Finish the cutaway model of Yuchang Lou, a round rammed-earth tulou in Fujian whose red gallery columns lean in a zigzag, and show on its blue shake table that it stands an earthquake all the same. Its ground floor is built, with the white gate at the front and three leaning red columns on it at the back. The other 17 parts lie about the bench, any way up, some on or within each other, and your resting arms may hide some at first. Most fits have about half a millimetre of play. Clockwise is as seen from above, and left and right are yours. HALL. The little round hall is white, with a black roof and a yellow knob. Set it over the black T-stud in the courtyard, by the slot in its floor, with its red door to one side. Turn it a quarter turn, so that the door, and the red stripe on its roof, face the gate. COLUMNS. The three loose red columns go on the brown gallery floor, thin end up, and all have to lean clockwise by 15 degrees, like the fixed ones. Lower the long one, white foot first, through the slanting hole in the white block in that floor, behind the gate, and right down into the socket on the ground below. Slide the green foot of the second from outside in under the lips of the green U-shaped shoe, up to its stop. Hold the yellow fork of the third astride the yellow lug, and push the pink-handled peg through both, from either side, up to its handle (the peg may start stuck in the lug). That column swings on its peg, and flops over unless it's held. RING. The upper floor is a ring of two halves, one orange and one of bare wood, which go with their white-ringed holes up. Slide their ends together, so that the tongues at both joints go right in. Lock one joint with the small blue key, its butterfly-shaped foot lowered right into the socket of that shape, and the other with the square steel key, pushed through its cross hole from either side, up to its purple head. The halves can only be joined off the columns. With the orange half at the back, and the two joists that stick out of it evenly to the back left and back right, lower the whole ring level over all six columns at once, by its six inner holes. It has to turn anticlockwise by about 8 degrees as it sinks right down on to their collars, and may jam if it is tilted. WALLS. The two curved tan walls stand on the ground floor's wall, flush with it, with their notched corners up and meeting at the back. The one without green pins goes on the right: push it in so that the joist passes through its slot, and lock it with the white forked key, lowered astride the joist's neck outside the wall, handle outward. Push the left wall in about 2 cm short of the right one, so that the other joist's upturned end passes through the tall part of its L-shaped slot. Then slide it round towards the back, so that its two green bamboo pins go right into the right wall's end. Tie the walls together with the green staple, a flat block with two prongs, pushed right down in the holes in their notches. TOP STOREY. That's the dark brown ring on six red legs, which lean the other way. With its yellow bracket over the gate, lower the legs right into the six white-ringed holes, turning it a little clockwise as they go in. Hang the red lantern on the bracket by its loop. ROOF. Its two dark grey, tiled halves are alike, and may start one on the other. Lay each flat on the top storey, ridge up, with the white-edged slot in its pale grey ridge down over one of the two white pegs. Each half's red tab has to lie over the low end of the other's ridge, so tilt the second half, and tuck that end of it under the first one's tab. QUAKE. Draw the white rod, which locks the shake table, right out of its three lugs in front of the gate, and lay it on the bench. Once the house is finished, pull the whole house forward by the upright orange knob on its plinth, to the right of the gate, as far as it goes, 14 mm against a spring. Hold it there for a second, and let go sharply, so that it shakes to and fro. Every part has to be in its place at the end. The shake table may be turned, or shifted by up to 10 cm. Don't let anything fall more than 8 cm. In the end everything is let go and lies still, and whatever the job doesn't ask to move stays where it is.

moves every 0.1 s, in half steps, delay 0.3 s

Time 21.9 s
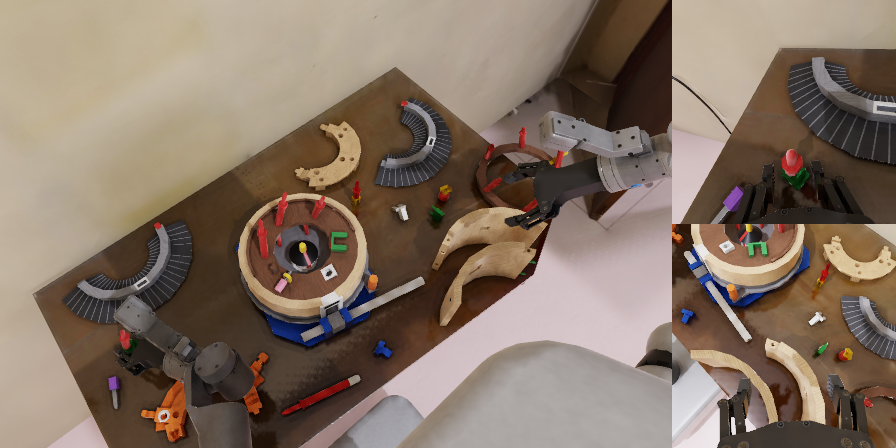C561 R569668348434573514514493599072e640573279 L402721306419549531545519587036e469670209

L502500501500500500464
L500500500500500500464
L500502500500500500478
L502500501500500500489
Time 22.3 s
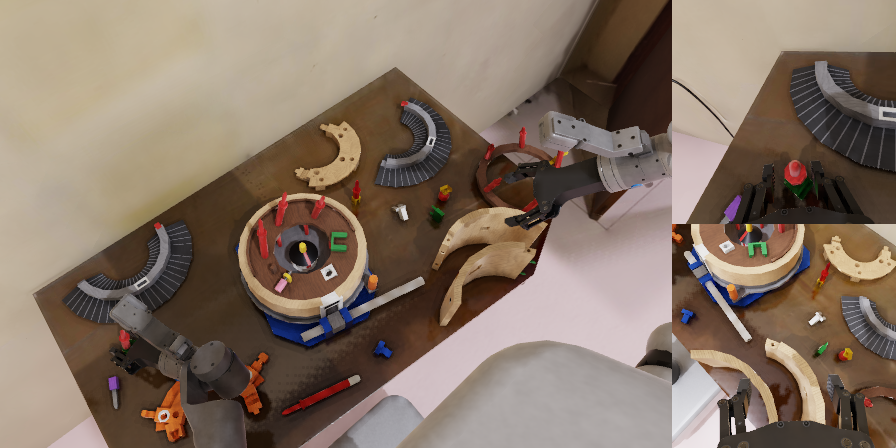C561 R569668348434573514514493599072e640573279 L400721307418548531545520587030e467669210

L502500501500500500489
L500500500500500500489
L502490501
L502478501
L499468502
L496466498
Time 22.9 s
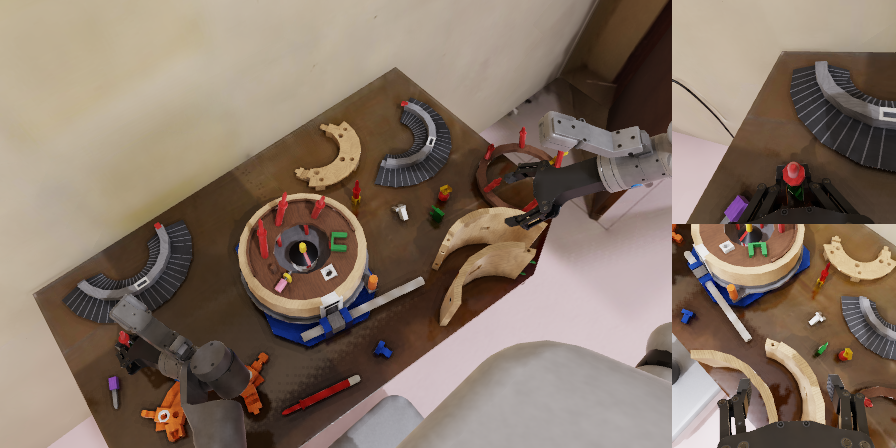C561 R569668348434573514514493599072e640573279 L400721307418548531545520587013e467669210

L497478496
L499492497
L500502496e490498497
Le490498497
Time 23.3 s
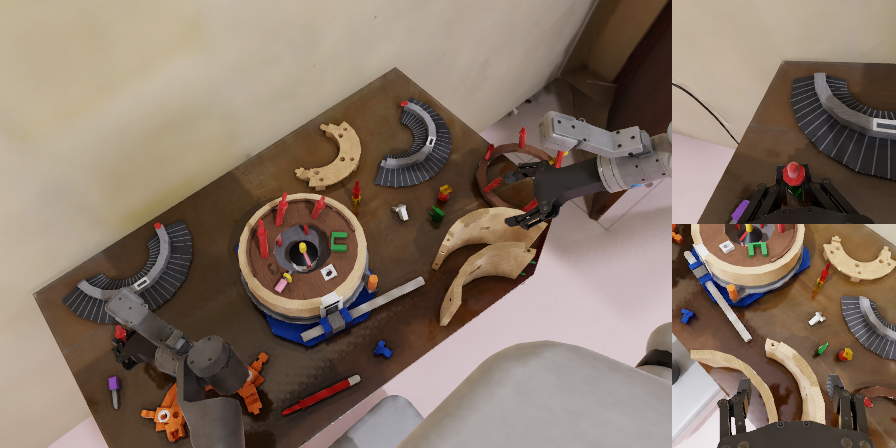C561 R569668348434573514514493599072e640573279 L401715308418548532545520587013e467669209

L496494500
L497496501
hold
hold
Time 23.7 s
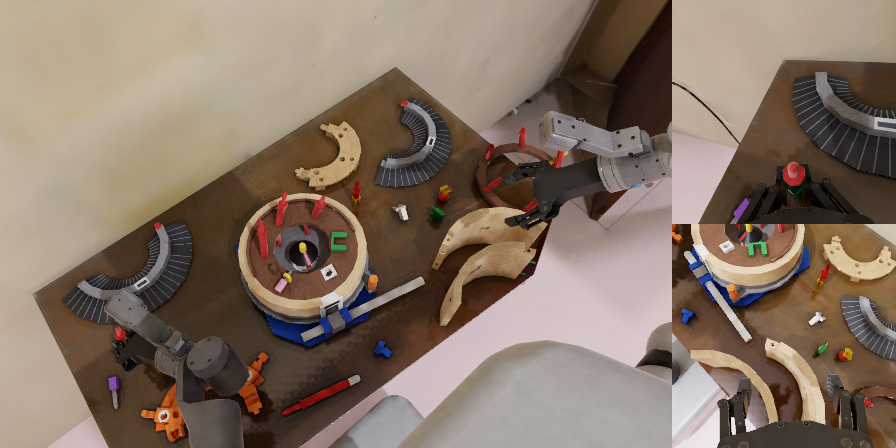C561 R569668348434573514514493599072e640573279 L401715307418549531545520587013e466669209

hold
hold
L505480503500502500490
L509462504500504500490
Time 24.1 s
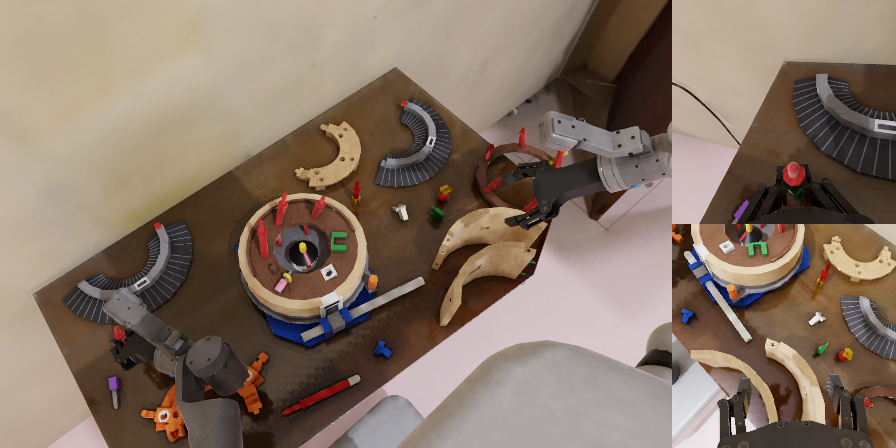C561 R569668348434573514514493599072e640573279 L400715307418548531545520587013e466669209

L530440512501516498490
L549432517499526497490
L580424532500542500490
L604424541502554501490
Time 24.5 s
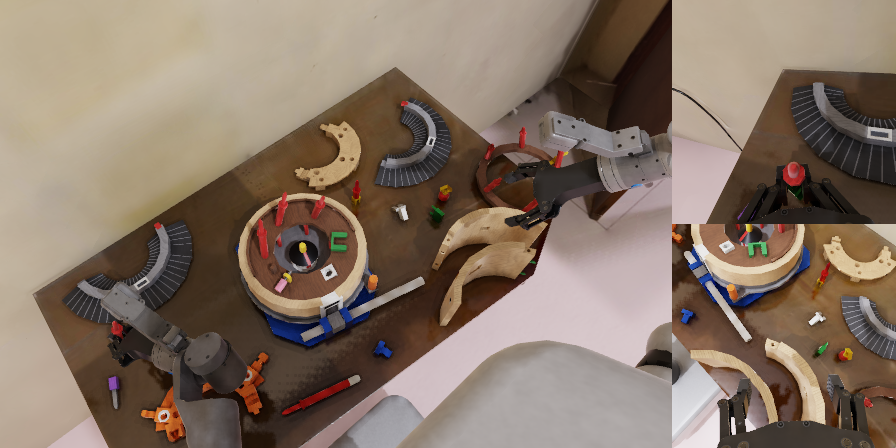C561 R569668348434573514514493599072e640573279 L402709308419548534548520586013e465669207

L622436546500560500490
L630446549500564500490
L635460552500566500490e464486483
L633466551500564500490e461482497
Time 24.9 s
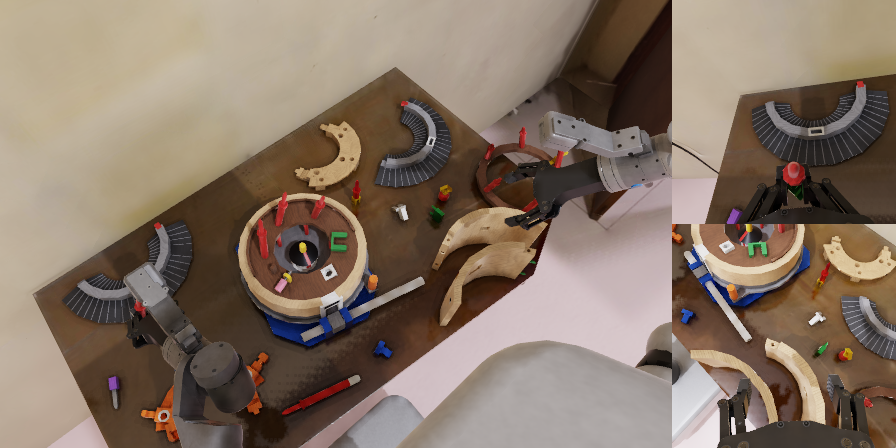C561 R569668348434573514514493599072e640573279 L419694315434549557572520566013e460668199

L638478551498564499490
L635482552500564500490
L635490552501566503490
L632496553501566503490
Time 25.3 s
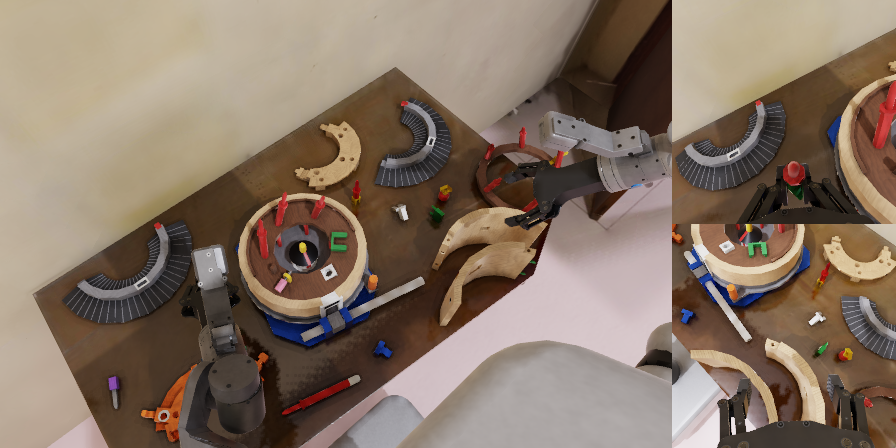C561 R569668348434573514514493599072e640573279 L448687326468550581595519526013e452665197

L627500550499564502490
L624500551499562502490e481466580
L615500547499558502490e496470582
L603504543499554502490
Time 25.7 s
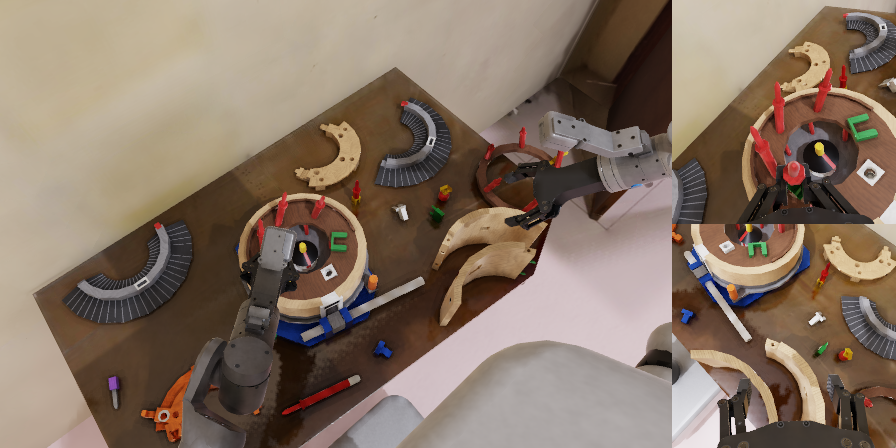C561 R569668348434573514514493599072e640573279 L477685337510549586596519478013e443658206

L582514537499544502490
L568522530499538502490
L541538520499524502490
L522546515499514502490
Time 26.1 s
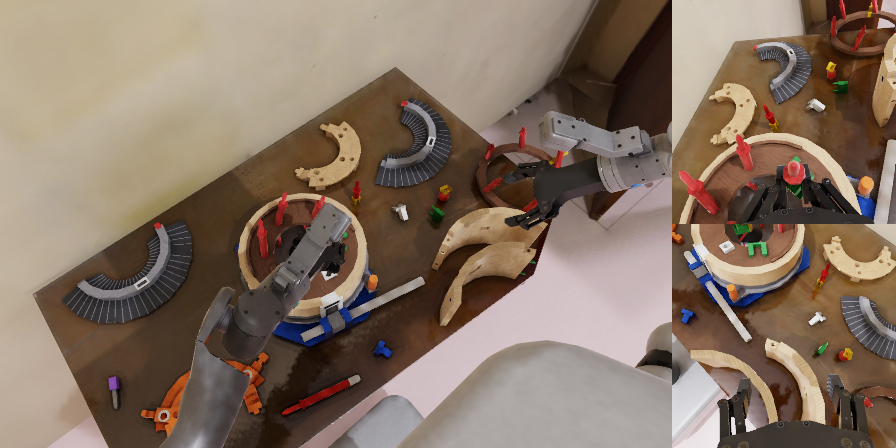C561 R569668348434573514514493599072e640573279 L501685345544549575579519441013e441651221

L509550504498506499490
L502542501
L501528498
L504512497
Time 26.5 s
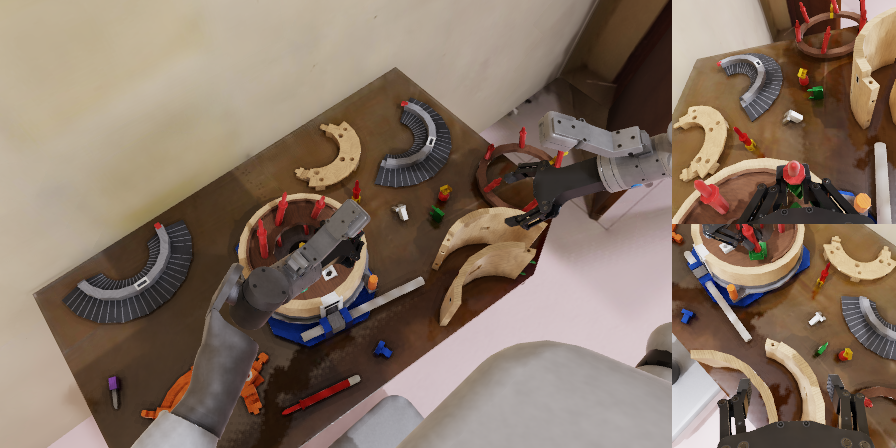C561 R569668348434573514514493599072e640573279 L509692349556549567568520429013e444649230

hold
hold
hold
hold
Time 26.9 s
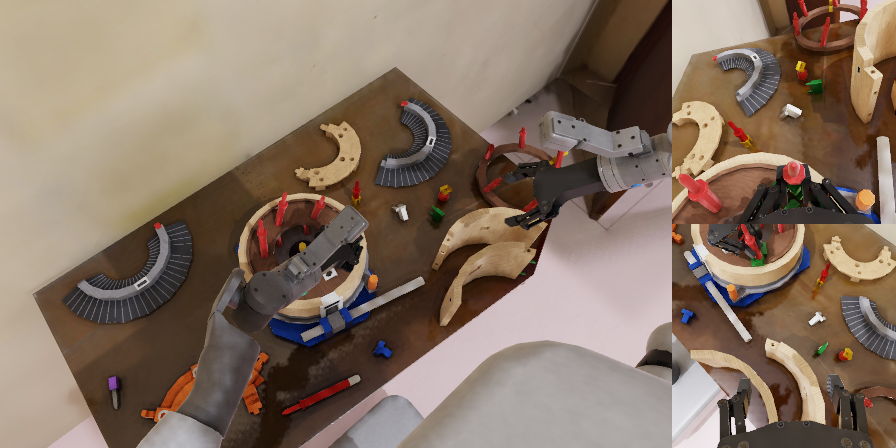C561 R569668348434573514514493599072e640573279 L509696349556550567568519429013e445649230

L504504502
L503504504499502497490
L498506504
L495506502
L493502501
L491502500
L488500501
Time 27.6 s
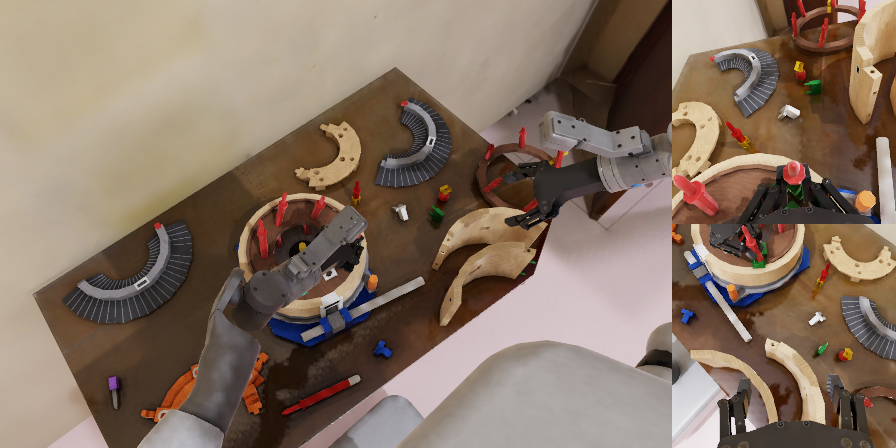C561 R569668348434573514514493599072e640573279 L509697350557549566567518428013e446650230

L486500502
L488500501
L493500501
L496500500
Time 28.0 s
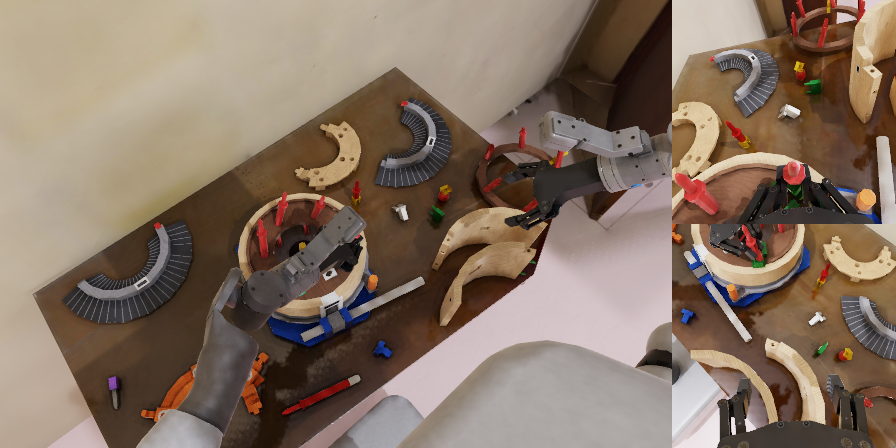C561 R569668348434573514514493599072e640573279 L508697350557549566567518428013e446649230

L496500500
L496500500
L496500500
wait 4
L502500501
L509500500
L513500500
L516502499
L516500499
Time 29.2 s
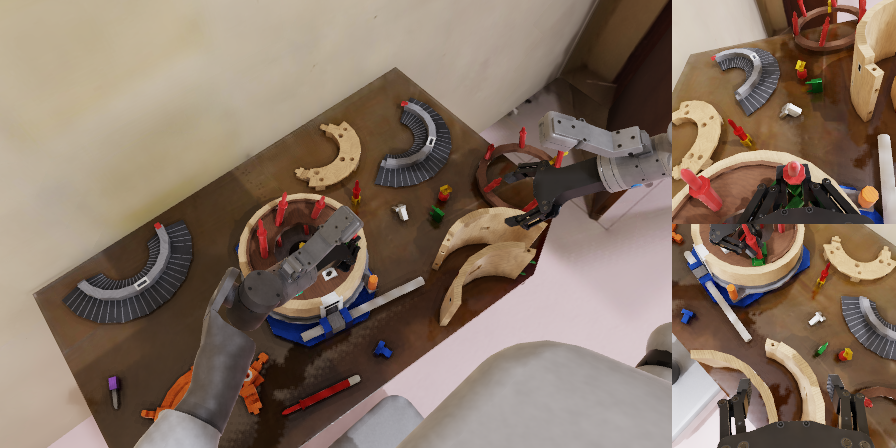C561 R569668348434573514514493599072e640573279 L507697350557549566567518428013e445649230

L515500496
L512500497
L511502496
L510502498
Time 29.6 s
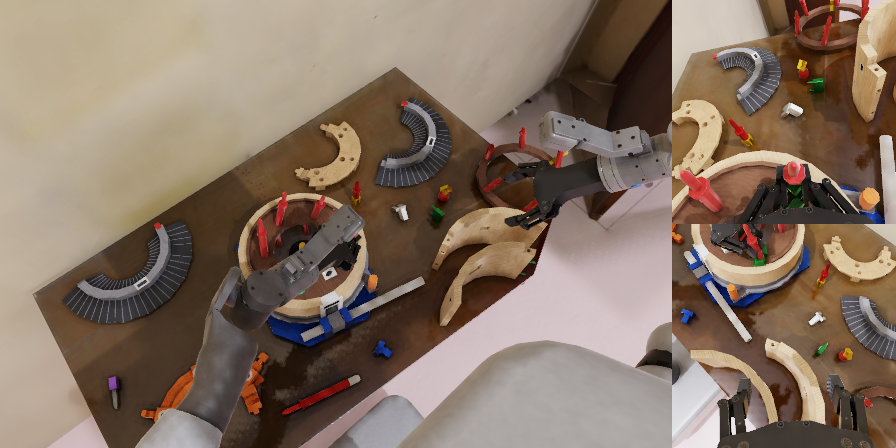C561 R569668348434573514514493599072e640573279 L508697350556549566568518429013e445649231

L510502498
L507500499
L504500500
hold
hold
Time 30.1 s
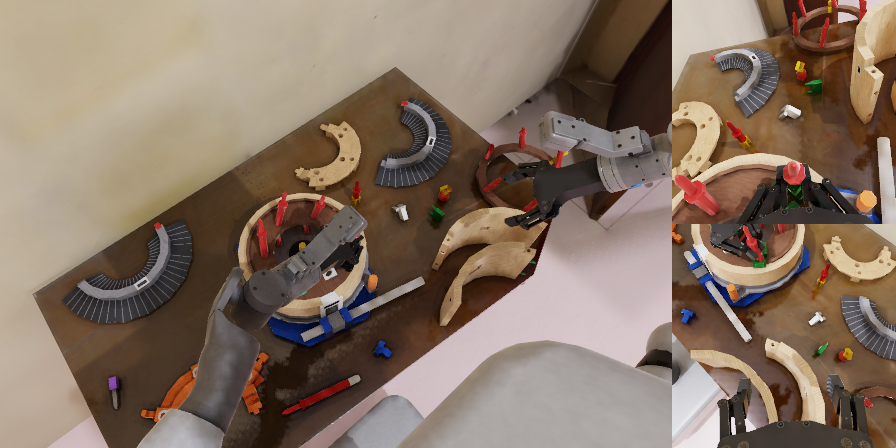C561 R569668348434573514514493599072e640573279 L509697350557549566567518428013e446649231

hold
hold
L498500499
L496498500498502499490
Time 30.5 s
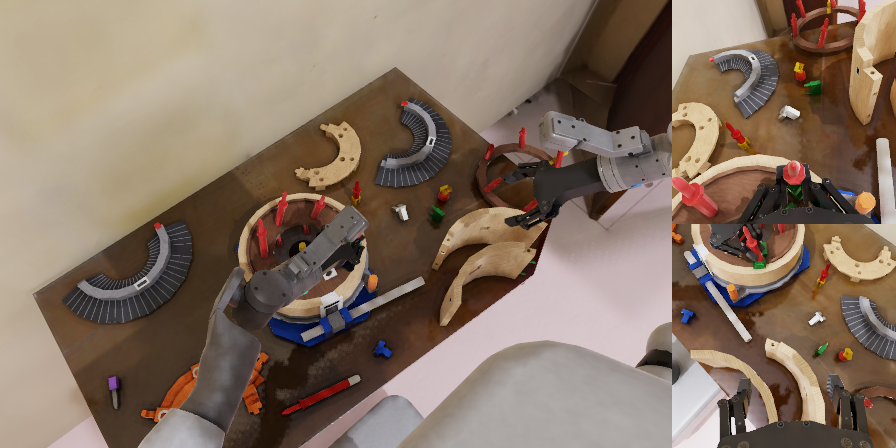C561 R569668348434573514514493599072e640573279 L509697350557549566567518428013e446650231

L493500501
L490502502
L488504501
L488502501
L486502502
L484502501
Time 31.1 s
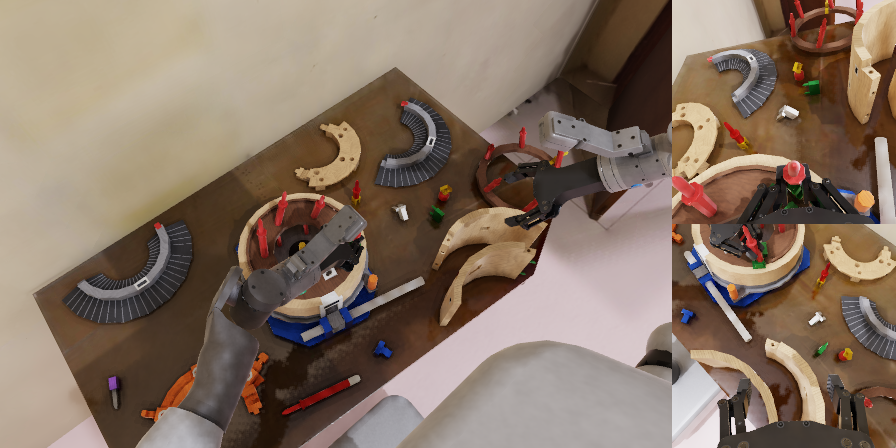C561 R569668348434573514514493599072e640573279 L509697350558549565567517427013e446649231

L484502501
L488502501
L491502500
L491502500
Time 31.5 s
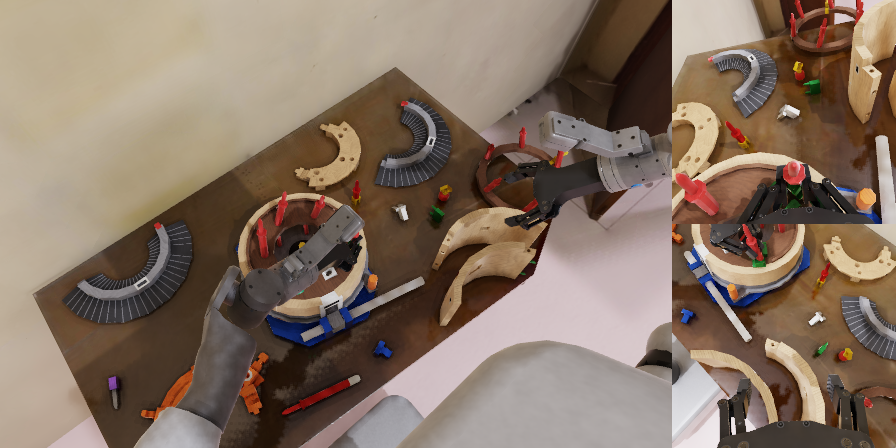C561 R569668348434573514514493599072e640573279 L508697350558549565566517427013e446649231

L491502500
L493502501
L496502500
L496502500
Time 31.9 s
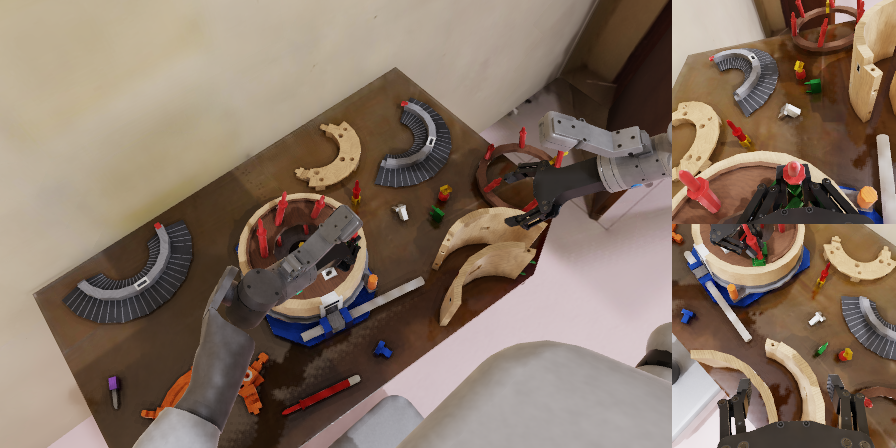C561 R569668348434573514514493599072e640573279 L508697350558549565567517427013e445649231

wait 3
L503502499
L509500500
L512500499
L516500499
L516500499
L514500498
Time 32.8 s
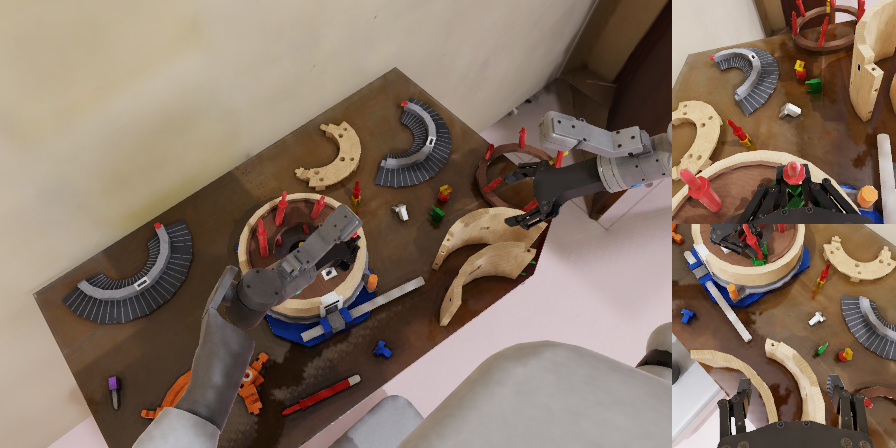C561 R569668348434573514514493599072e640573279 L507697350558549565567517428013e445649231

L515500496
L515500496
L515500496
L515500496
L512500497
L508500497
